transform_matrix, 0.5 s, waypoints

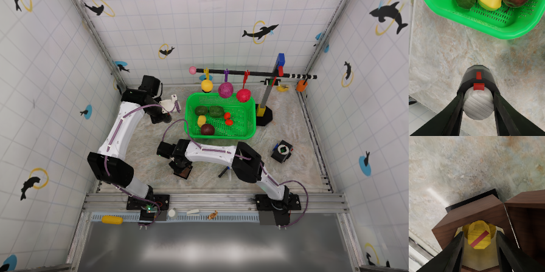R 162 149 60, 14 15 -98, 72 -70 -1, 31. L 341 214 242, 38 -14 -91, -89 -30 -33, 29. Camera -177 1 945, 50 4 -87, 1 -100 -4
right matrix: 0.684 0.716 0.136 0.162 0.700 -0.698 0.155 0.149 0.206 -0.010 -0.979 0.060; gripper: 0.031
left matrix: 0.229 -0.895 0.384 0.341 -0.944 -0.300 -0.135 0.214 0.236 -0.331 -0.913 0.242; gripper: 0.029

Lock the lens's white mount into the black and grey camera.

right matrix: 0.691 0.708 0.145 0.157 0.692 -0.706 0.153 0.144 0.211 -0.006 -0.978 0.115
left matrix: 0.111 -0.911 0.396 0.301 -0.777 -0.329 -0.537 0.174 0.620 -0.248 -0.744 0.282; gripper: 0.018
